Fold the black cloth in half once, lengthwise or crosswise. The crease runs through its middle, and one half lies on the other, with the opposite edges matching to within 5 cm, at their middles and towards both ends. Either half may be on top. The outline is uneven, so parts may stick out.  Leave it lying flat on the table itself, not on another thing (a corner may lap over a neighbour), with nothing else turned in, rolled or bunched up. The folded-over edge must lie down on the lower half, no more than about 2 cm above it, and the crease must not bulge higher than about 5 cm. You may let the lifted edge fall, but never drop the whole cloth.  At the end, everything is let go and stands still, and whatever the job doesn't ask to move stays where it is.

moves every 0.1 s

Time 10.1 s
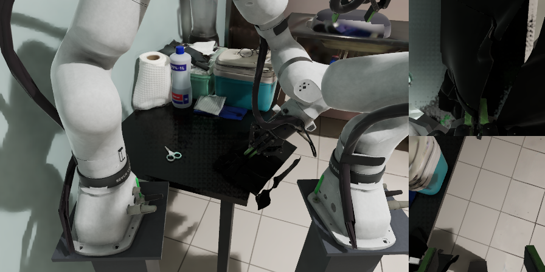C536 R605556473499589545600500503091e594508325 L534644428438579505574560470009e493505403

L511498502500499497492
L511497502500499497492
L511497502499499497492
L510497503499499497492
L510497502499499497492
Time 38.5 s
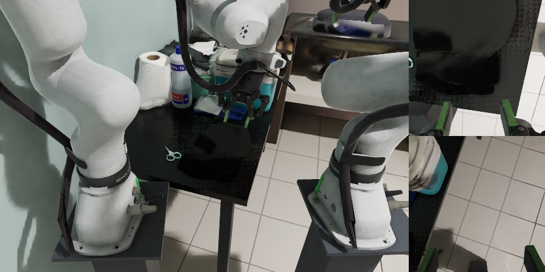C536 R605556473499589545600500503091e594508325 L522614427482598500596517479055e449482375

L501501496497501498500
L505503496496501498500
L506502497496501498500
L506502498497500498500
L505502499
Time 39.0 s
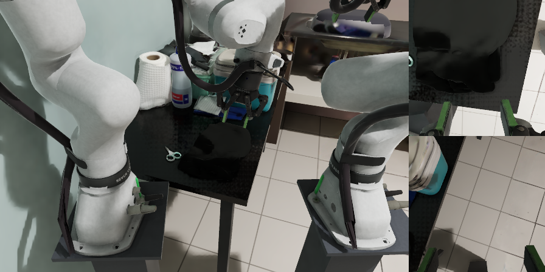C536 R605556473499589545600500503091e594508325 L522614426483599498596516478055e448482374

L505502499
L505502499
L505502500
L505502500
L504502500
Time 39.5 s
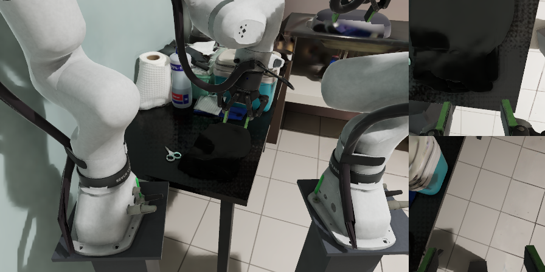C536 R605556473499589545600500503091e594508325 L522614426484599498596515478055e448482375

L503501500
hold
hold
hold
hold
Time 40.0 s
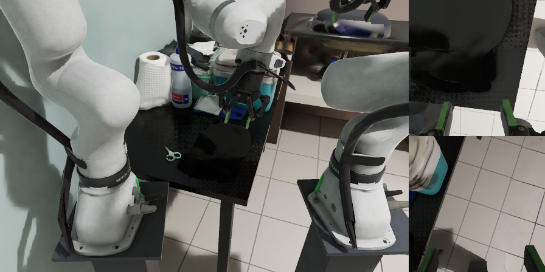C536 R605556473499589545600500503091e594508325 L523614426484599497596515478055e449482376

hold
hold
hold
hold
hold
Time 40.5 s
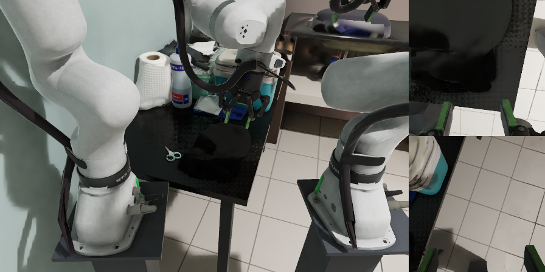C536 R605556473499589545600500503091e594508325 L523614426484599497596515478055e449482376

hold
hold
hold
hold
hold
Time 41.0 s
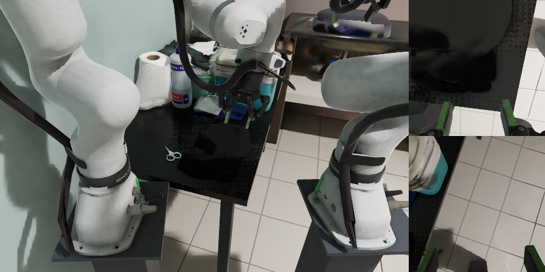C536 R605556473499589545600500503091e594508325 L523614426484599497596515478055e449482376

done
